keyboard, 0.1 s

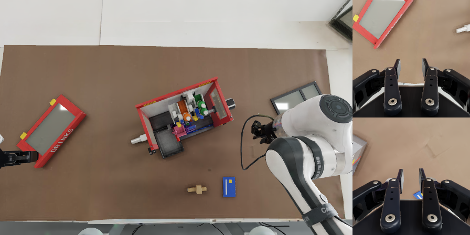R 326 727 26, -4 99 -13, 81 -4 -58, 27. L -399 549 -30, 0 100 0, 100 0 6, 41. Camera 890, 2 99 14, 100 -2 0

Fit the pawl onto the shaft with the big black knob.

R> a14 f4 s21 k1 q4 z5
